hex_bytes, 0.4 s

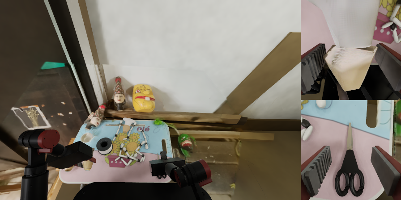R 82 673 298, -8 84 54, 99 0 14, 45. L -276 644 273, 29 94 16, 92 -32 24, 55. Base. Camera 739, 2 65 76, 100 -4 0

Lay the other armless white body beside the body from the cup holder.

8008008008008008005947E87C58EE7EE806812CC0800800800
